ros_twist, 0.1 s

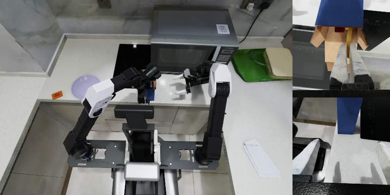R 370 -175 127, -6 94 -35, 100 7 0, 97. L 335 9 182, 54 -5 -84, 0 100 -6, 7. Camera -147 -36 888, 49 3 -87, 4 -100 -2

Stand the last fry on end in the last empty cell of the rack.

right_twist: {linear: {x: 0.000, y: 0.000, z: 0.000}, angular: {x: 0.00, y: 0.00, z: 0.00}}
right_gripper: {position: 0.098}
left_twist: {linear: {x: 0.008, y: -0.008, z: -0.066}, angular: {x: 0.12, y: 0.10, z: -0.01}}
left_gripper: {position: 0.001}
